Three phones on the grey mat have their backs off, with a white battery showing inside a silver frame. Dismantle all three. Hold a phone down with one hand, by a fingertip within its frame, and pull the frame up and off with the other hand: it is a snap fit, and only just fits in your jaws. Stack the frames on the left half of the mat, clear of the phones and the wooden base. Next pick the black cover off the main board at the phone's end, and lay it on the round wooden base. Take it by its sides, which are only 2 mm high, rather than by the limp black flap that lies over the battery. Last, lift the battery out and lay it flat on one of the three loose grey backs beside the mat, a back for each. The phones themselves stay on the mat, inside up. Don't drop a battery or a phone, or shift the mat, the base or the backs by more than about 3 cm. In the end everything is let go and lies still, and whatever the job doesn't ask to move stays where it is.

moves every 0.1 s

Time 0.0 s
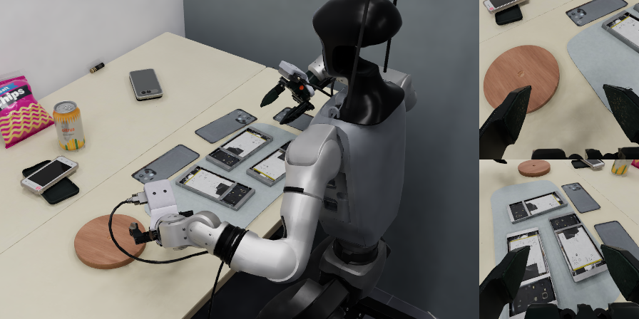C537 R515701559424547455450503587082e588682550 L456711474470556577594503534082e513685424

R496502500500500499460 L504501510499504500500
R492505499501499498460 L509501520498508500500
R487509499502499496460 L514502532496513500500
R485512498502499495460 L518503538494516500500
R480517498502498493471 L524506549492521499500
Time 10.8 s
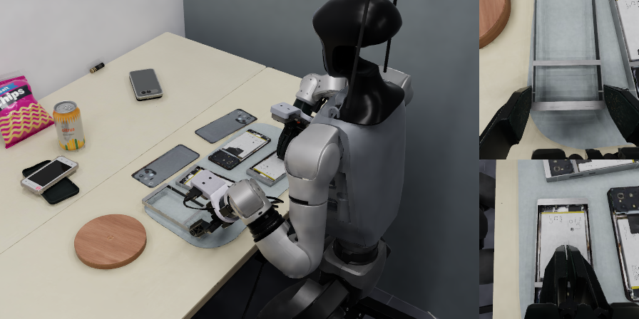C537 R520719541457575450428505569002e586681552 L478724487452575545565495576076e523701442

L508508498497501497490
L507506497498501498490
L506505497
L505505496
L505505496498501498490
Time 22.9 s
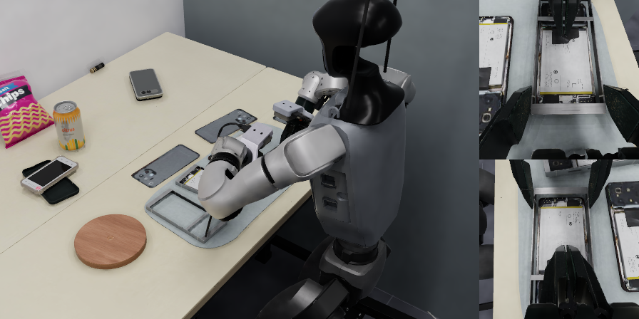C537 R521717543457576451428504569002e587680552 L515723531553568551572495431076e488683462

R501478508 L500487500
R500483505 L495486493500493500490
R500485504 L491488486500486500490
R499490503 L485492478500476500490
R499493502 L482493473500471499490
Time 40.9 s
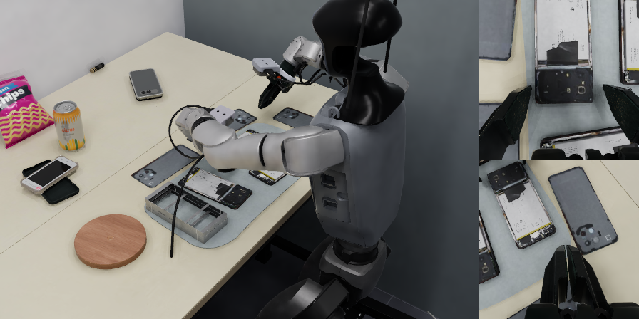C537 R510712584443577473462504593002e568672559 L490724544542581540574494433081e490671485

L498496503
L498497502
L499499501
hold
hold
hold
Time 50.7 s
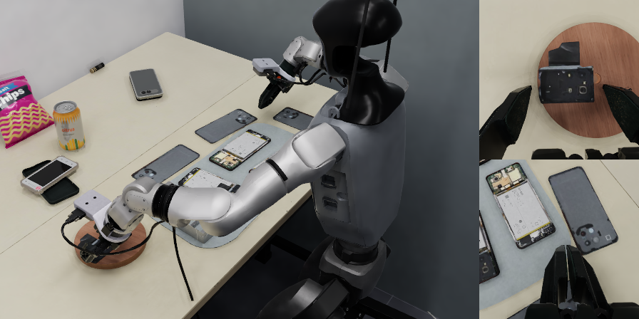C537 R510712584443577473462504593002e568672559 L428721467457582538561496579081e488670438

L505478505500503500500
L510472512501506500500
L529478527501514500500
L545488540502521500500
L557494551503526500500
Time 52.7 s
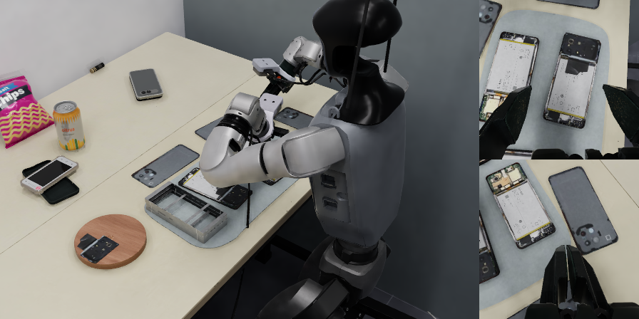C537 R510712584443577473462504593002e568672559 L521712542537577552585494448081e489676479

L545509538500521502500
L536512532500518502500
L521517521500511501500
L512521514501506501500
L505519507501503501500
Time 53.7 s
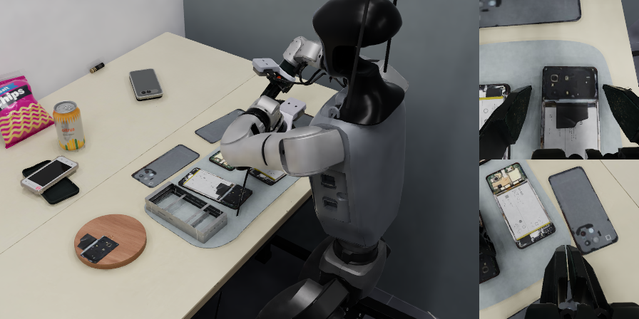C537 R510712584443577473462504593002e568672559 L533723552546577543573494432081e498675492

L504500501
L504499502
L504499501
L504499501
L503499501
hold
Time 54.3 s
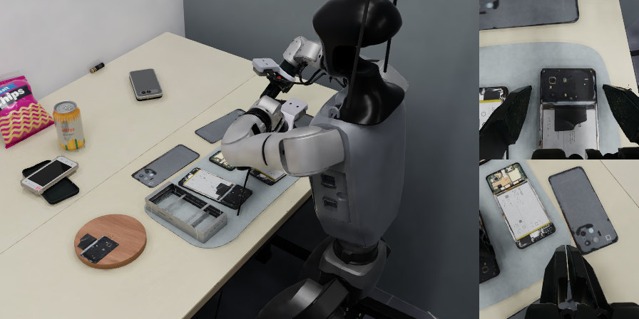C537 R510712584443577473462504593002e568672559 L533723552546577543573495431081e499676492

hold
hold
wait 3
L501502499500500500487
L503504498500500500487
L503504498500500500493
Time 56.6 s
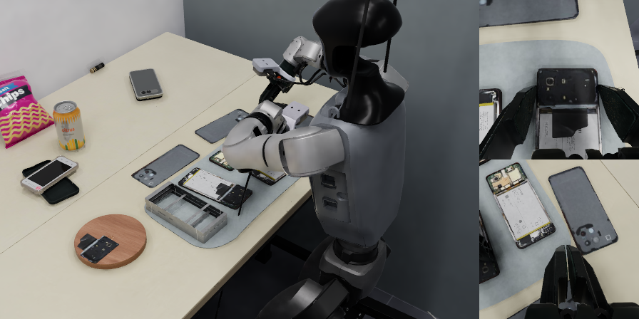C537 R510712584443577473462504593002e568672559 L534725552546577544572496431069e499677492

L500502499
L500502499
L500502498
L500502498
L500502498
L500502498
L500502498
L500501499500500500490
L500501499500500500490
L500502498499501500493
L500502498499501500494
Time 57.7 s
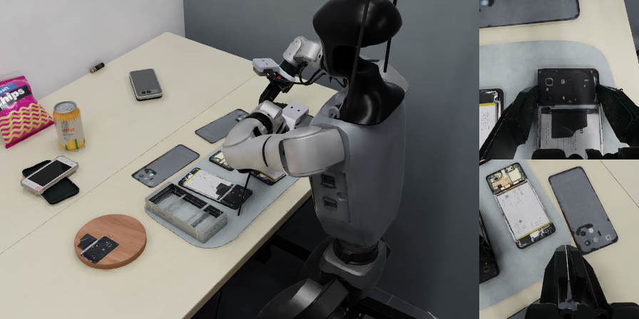C537 R510712584443577473462504593002e568672559 L534725553546577544572496431066e499677492

L500502498499500500494
L500502498499500500504
L500502498
L500502498
L500502498
L500502498
L500502498
L500502498
L500502498
L500495498
L500488499
L499473499
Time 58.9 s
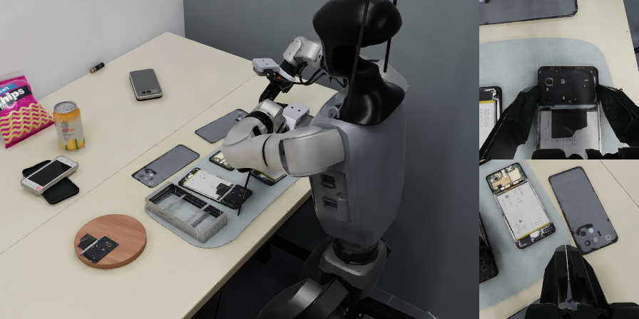C537 R510712584443577473462504593002e568672559 L534724551545578542572496431066e498677491

L499460502502499499500
L481460492503491498500
L464468480503483498500
L453478472503478498500
L453484470503478499500
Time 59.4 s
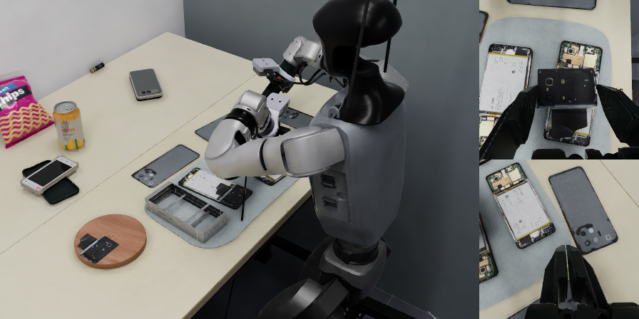C537 R510712584443577473462504593002e568672559 L519715543536579551585494448066e490676481

L450488471503478500500
L448489471504478500500
L447489472504477500500
L447489472504477500500
L446489472504477501500
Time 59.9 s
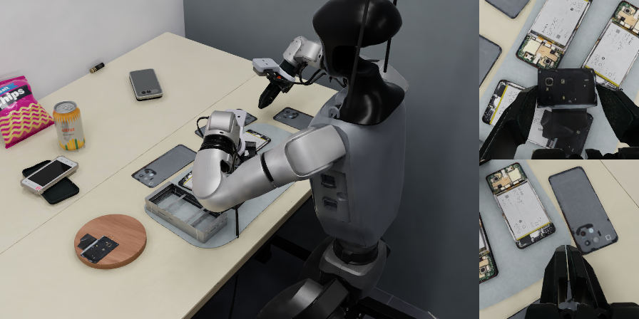C537 R510712584443577473462504593002e568672559 L495715527515579559598494483066e486679462

L445489472504476501500
L444489473505476501500
L443489473505476501500
L440490471504475501500
L440490471504475502500
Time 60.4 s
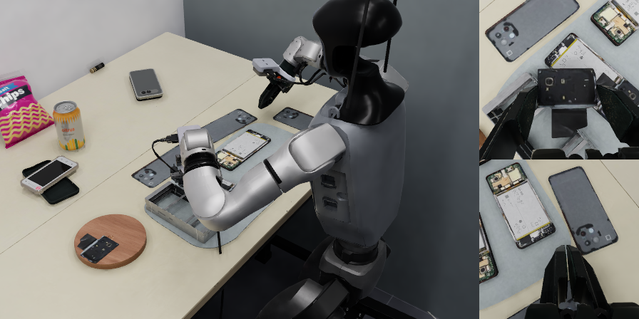C537 R510712584443577473462504593002e568672559 L471715512493579560598495519066e487676447

L439491470504474502500
L437491469503474502500
L436492467503474502500
L436492465502474503500
L435491465502474504500
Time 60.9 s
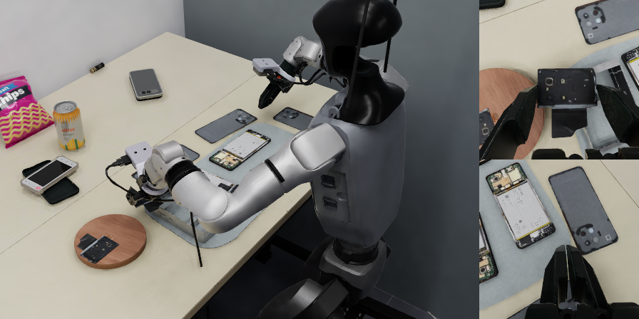C537 R510712584443577473462504593002e568672559 L446715498471579554584494554066e487673444

L435491464502474504500
L441495465501476503500
L448501467501478502500
L463509476500484502500
L475514482500489502500
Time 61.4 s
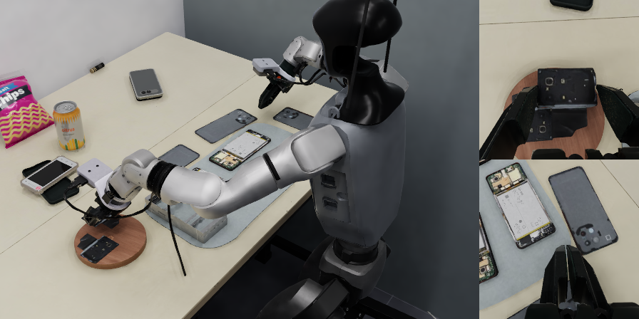C537 R510712584443577473462504593002e568672559 L425718486456579543564494577066e484671449

L486513490500495503500
L490508495500498503500
L492504498500499503500
L494504497
L493498499501500504500
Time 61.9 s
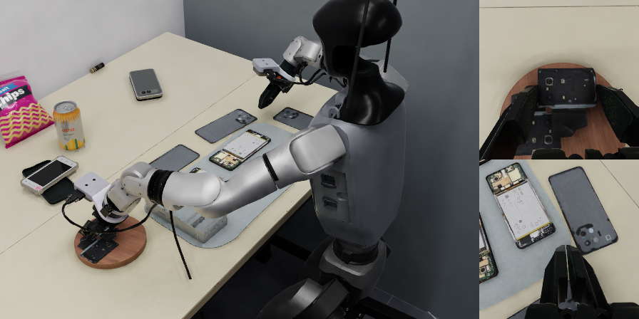C537 R510712584443577473462504593002e568672559 L423724484454579541562495579066e484673452

L495496499501500503500
L496496499
L497496499
L497496499
L497496499
L497496499
L497496500
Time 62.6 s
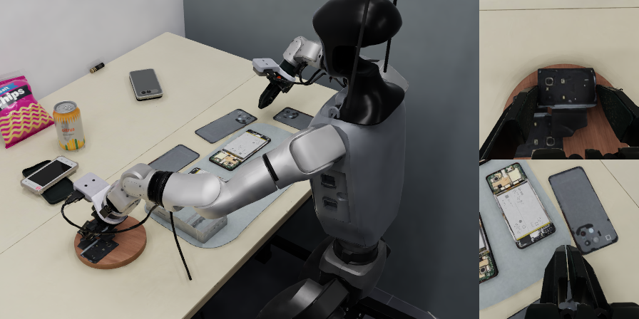C537 R510712584443577473462504593002e568672559 L423723484453578541562496579066e484673452

L498496501
L498497501
L499497501
L499498500
hold
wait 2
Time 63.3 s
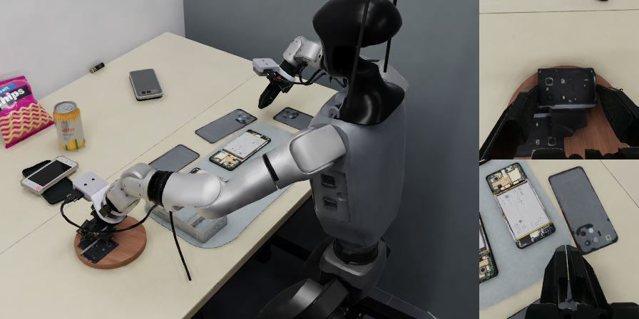C537 R510712584443577473462504593002e568672559 L422723484453578541562496578066e484673451

R498500495500498500540 L499499501500500500517
R497501491500495500540 L500499501500500500517
R494502484500491500540 L500501500500500500511
R493504479500489499540 L501502499
R490505472501484499534 L501496499
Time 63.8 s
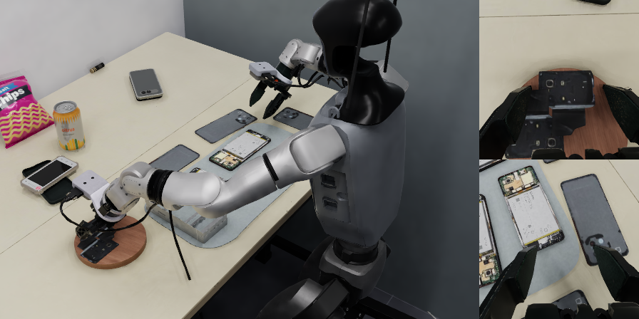C537 R507713578446577467453504588071e567673559 L422722484452577541562496578081e484673451

R487505466501480499517 L501489499501500501500
R486505464501479499505 L506479503503500503500
R487505466501480499500 L512473509504500505500
R490506472501483499500 L532478524506500507500
R492507477501485500500 L548484535508500508500
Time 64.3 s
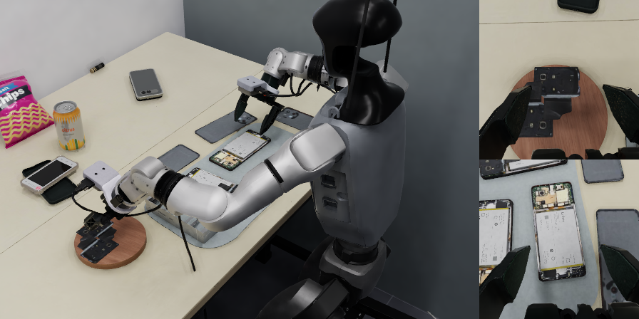C537 R501715564458578454430504571081e562675558 L429717486448574542561498579081e488676445

R495509484500489500500 L559485543510500509500
R496509488500492500500e493497500 L560482544510499511500
R498509494500496499500e496496501 L562485537508499510500
R499509496 L564489531506498509500
R500509497 L566491525504498507500e535534518
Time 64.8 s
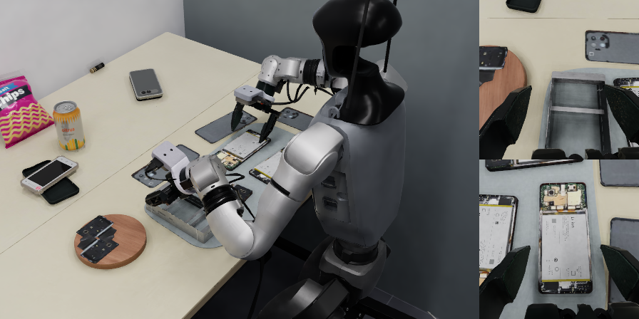C537 R500719560463579451424504565081e559675557 L457714503439562548559496581081e502693445

R499507498 L570495523502499505500e539531521
R499505498 L570497519501500503500
R500503499 L569498517500500504500
R500502499 L560502515
L552505513500500501500
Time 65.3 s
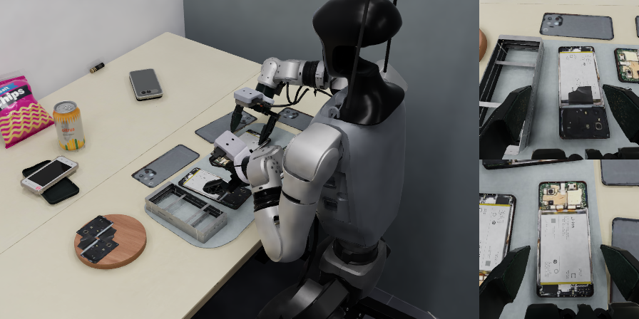C537 R500720560463579451424504565081e559675557 L485714511435559548558497582081e518703453

L535512509498501498500e532506507
L524517507498501496500e526503504
L512519503497501496500
L508518502497501496500
L507514503498502496500
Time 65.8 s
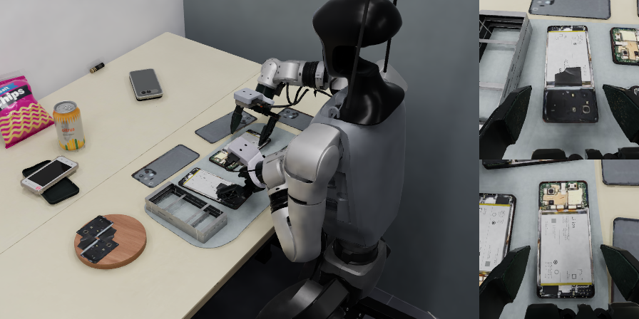C537 R500720560463579451424505565081e559675557 L491720513437563545557498582081e526704454

Re501495503 L507512502498502496500
Re501495503 L507507501499502497500e510500501
L507504502e510501501
L506502501
R499498501 L506500502
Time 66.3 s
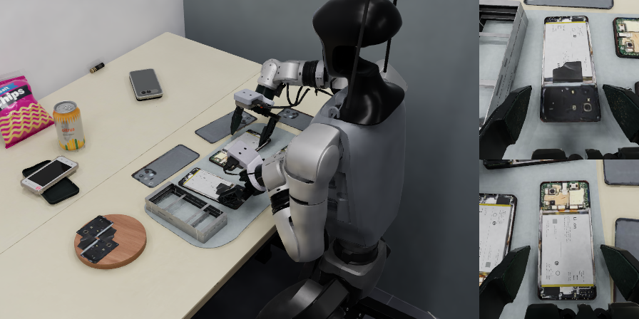C537 R500721559463578450424505564081e559674557 L491722513438565544557499582081e527704454

L507500502
L507500502
L505500502
L504500501
L503500501
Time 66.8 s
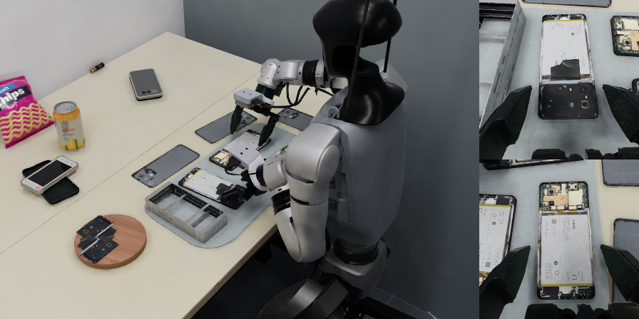C537 R500720560463578450424505565081e559674557 L492723513439566545558498581081e528704454

hold
hold
hold
hold
R500503500500500500489 L500501500500499500487
R500507501500500500489 L499503500500499500487
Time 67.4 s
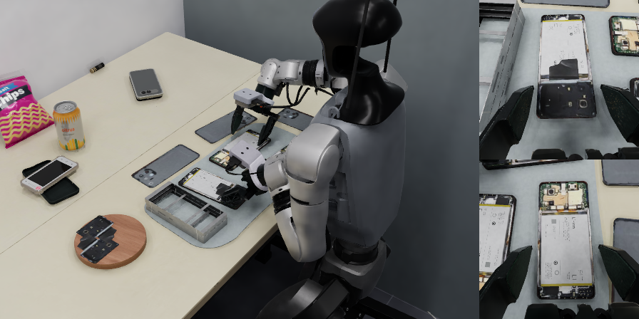C537 R500721560463578450424505565074e559674557 L493722513439565545558497582073e528704454

R500507501500500501494 L500504499500499500492
R500507500 L500504499
R501506500 L500503499
R502506500 L500503500
R502506499 L500504499
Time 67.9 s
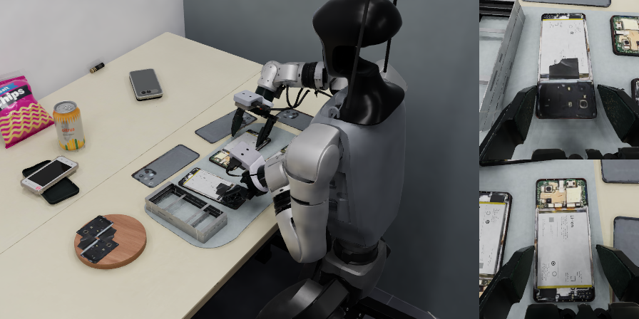C537 R499722560461578451424504565071e558675557 L493723513439565545557497582069e528704454

R502506499 L500504499
R501506499 L500503499
R502506499
R502506499 L500502500
R502507499 L499502500
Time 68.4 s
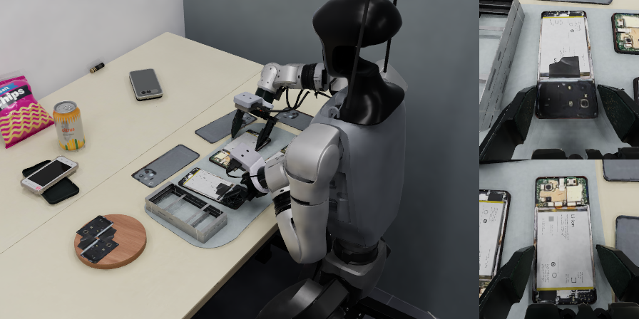C537 R499723560461578451424503565071e558675556 L493724513439565545557497582069e528704453

R502506500 L499503500
R502505499 L499502500e504500500
R502504499 L499503500e504500499
R502503499 L500503499
R502503499 L500503499
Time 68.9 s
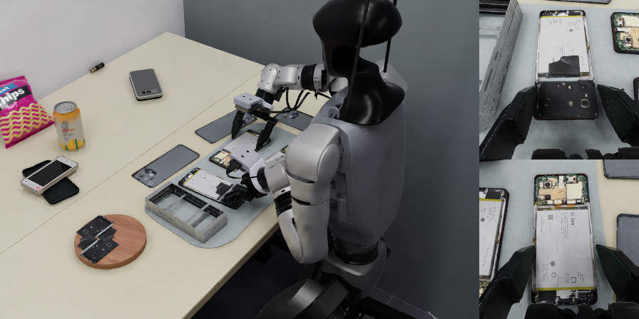C537 R499724560461578451424503565071e558675556 L493725514439565545557497582069e529704453

R502503499 L500503498
R501503499 L500503498
R501502499 L500503498
L500503498
L500501500
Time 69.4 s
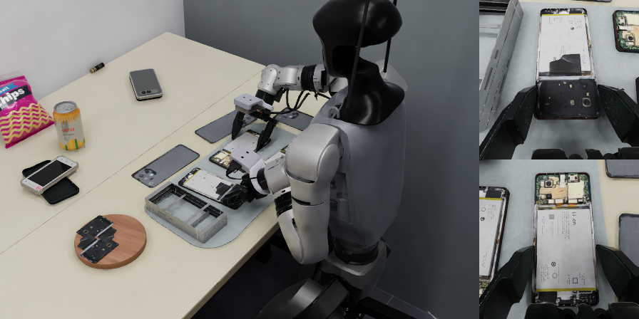C537 R499724560462578451424504565071e557676556 L493725513439565545557497582069e529704453

hold
R501501500500500499481 L500501500500501500491
R501501500500500499482 L500501500500501500491
R501501499500500499490 L501501499500500500493
R501501499500500499490 L501501499499500500494
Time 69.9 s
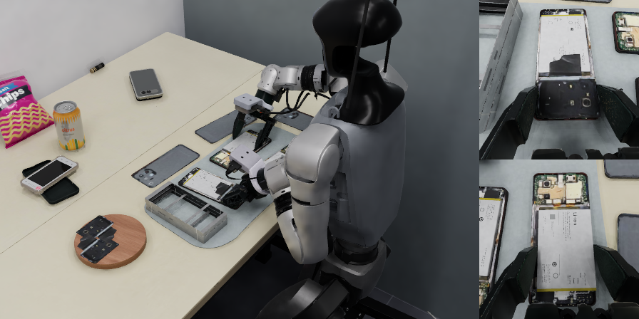C537 R499724560461578451424503565063e557676556 L493725513439565546558497582066e529704453

R501501499500500499490 L500501499499500500494
L500501499499500500504
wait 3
L498495501
L495489502500501500500
R501494500 L483481505501506500500
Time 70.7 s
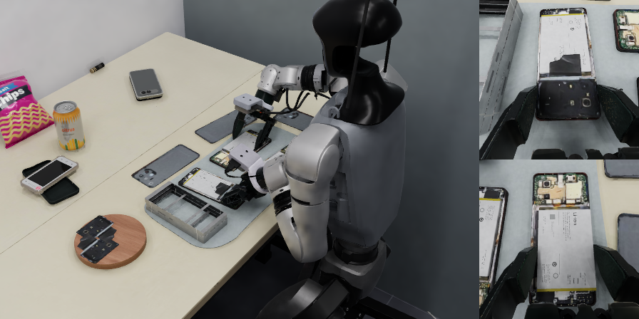C537 R499724560462578451424504565063e558675556 L492724513440566545559499581066e527704455

R501487500 L472474509503511500500
R497484503500508500490 L458472505503513500500
R491482508500516503490 L450474499502513500500
R486484513500526504490 L447481487502508499500
R485486517500532504490 L449487478502503498500e456479472
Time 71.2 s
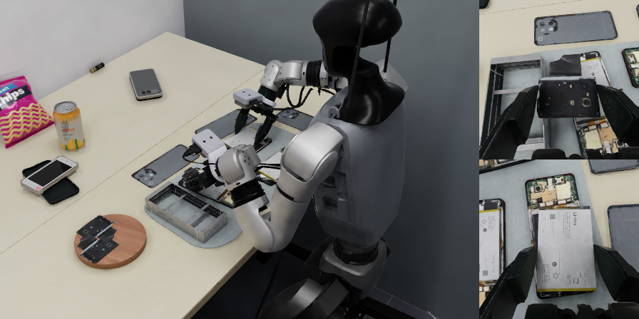C537 R500721562455580459438506579063e561675558 L472715512448566554572500570066e510700457

R485487519501535503490 L452492471503498498500e466477462
R485488520501536503490 L453491472505495499500
R486489521501536503490 L453491471506494499500
R487490520501536503490 L449492467504492501500
R488490522501537502490 L448492466503492502500
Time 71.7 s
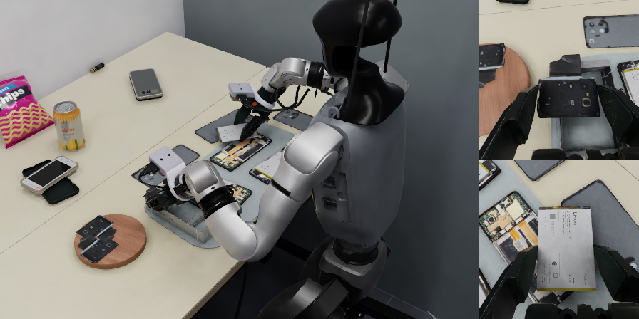C537 R496720569441580488487505599063e561678556 L453716497448568551568497573066e500691442

R489490523501537502490 L449492466503492502500
R490491524501537502490 L454494470503493502500
R491491525502537502490 L460496475504494503500
R492492526502537501490 L472500486504496504500
R493492526503537501490 L480503492503497504500
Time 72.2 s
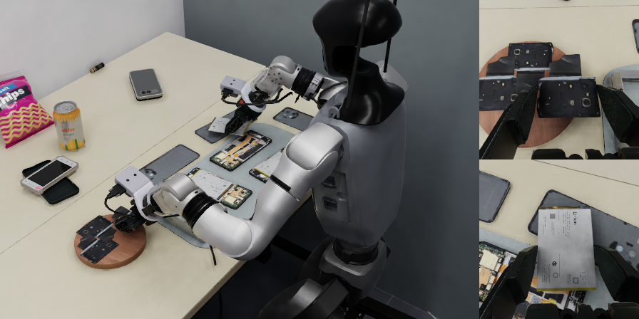C537 R492720575443580519539506592063e552683548 L439719486445568548563496578066e497685437

R495494526503534500490 L487504497502498504500
R497496525503531500490 L490503499502498504500
R498498522503525500490 L491499500502499504500
R497499517503520501490 L491496500502499504500
R498502514504512501490 L493496500502499503500
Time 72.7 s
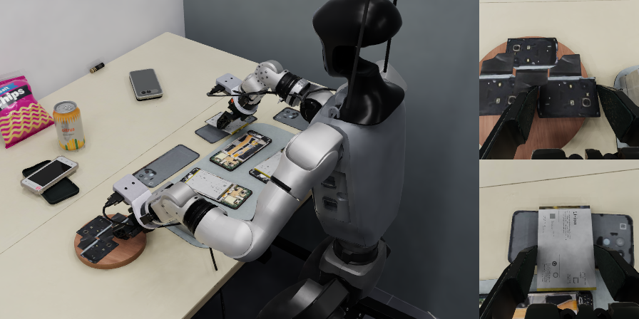C537 R491722581456581538570504571063e543683542 L438723486444567549563496578066e498686437

R497504510504507501490 L494495499
R497502508504503502490 L495495499
R497502505503501501490 L495495499
R496498504503500502490 L495495499
R498497503503500500490 L496495499
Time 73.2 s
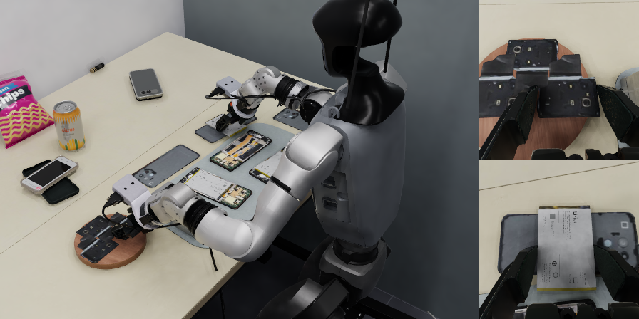C537 R491725583457580541573505568063e542684541 L437723486443566549563496578066e498686437

R499497502 L496495499
R499497502 L496495499
R499496502 L497496500
R499497502 L497496500
R498497502 L497496501
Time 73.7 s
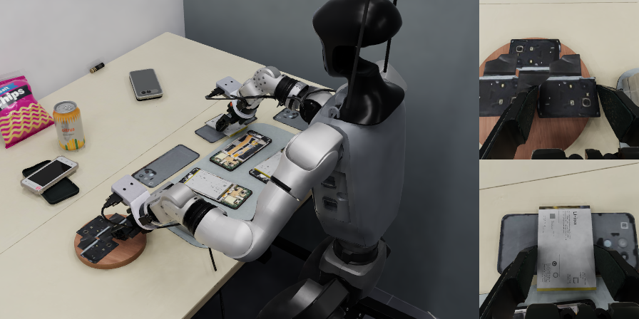C537 R491725583457580542573504568063e542684541 L437723485443566548562496578066e498686437

R499497502 L498496501
R499497502 L498497501
R499497501 L499498501
R499498501 L499498501
R499498501
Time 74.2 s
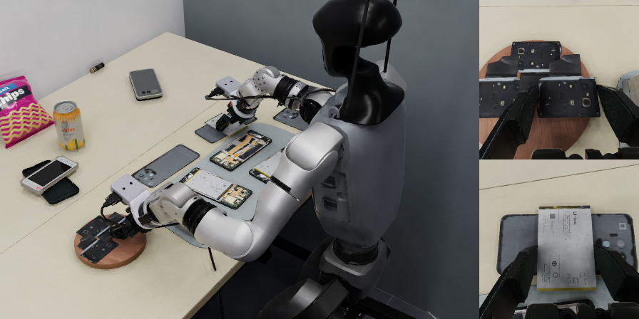C537 R491724583457580542573503568063e542684541 L436722485442566549562496579066e498686437

R498498500
R499498501
R499498500
R499499500
hold
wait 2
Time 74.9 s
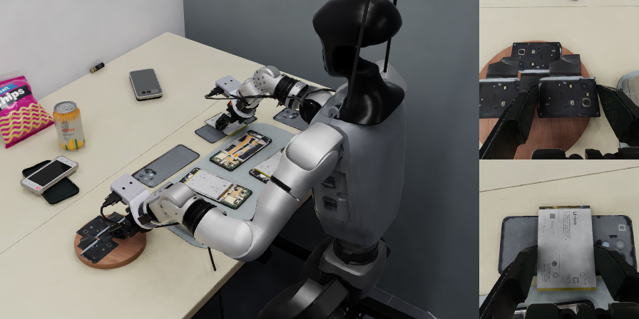C537 R491724583457580543573503568063e542684541 L436722485442566549562496579066e498686437

R500500500500500501520 L500500500500500500517
R500500500500500500520 L500500500500500500517
R500500500500500500513 L500500500500500500510
R501502499
hold
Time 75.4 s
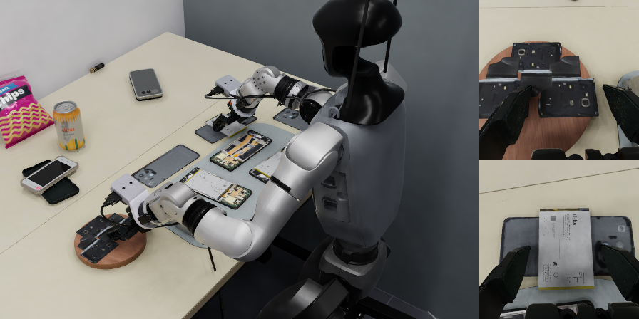C537 R490724583457579543573503568081e542684541 L436722485442566549562496579081e498686437

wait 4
R500494500 L501493500
R500488500 L501486500
R505483494500493501500 L507478506
R509482488500486502500 L514474512
R515486476500474502500 L533481527501499499500
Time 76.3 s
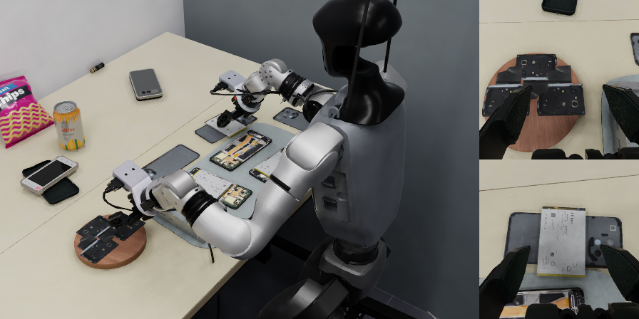C537 R493719581453579538565503576081e546685543 L439714488441565548561497579081e498686439

R518490466500466502500 L550491540
R521493459500460502500 L560496548501499500500
R520494454499458502500 L559496547
R521496452498457502500 L560499547499499502500
R521497452497458503500 L561500548
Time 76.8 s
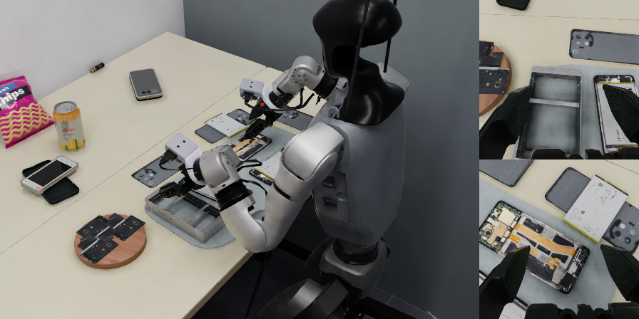C537 R504717566439579506513502599081e566685551 L463713509439564547558495582081e507699457

R522496454497458504500 L555503543499501502500e528512532
R522496455497459504500e539474513 L546505537e526507524
R522495457498459504500 L533513525
R523495458498460504500 L525519519
R520496466498466504500 L514521510
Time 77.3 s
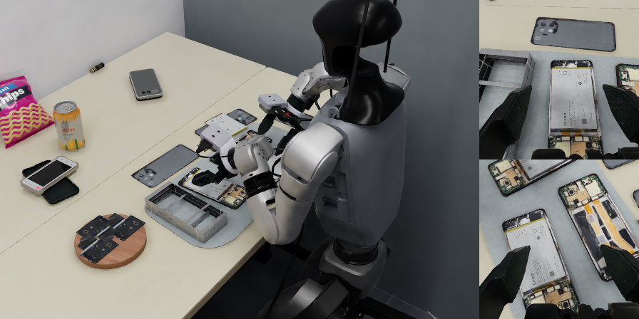C537 R514717547447577466452506588081e582675557 L477716520436563545556497583081e516702464

R517497474499472504500 L510519507
R512499482500479503500 L509516506
R511501487501484503500 L508513505
R507505494501490502500 L509509505
R504508499501495501500 L509505504
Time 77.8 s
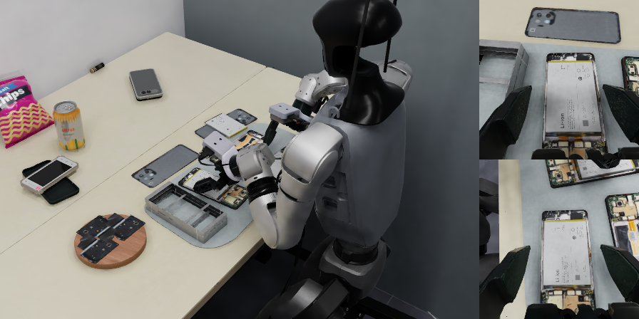C537 R519718538457575450429505570081e585673557 L477721521436562546557498582081e517703462

R500509503 L509504504
R500509504 L508503504
R500505505 L508503504
R500502505 L508504503
R499500505 L507503503
